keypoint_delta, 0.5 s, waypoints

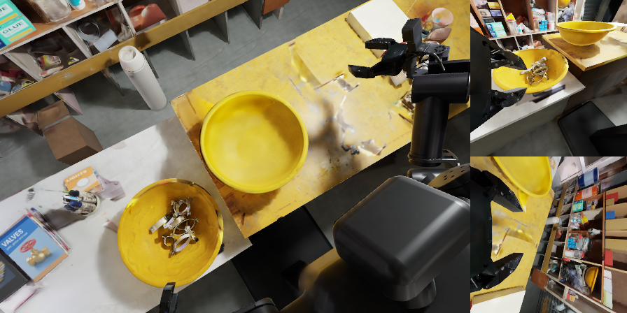R 397 790 565, -64 58 50, 60 -2 80, 103. L -202 967 -191, 1 72 69, 5 69 -72, 50. Camera 1153, 0 97 26, 100 0 0

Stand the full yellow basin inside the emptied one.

L499509474485503497482496503
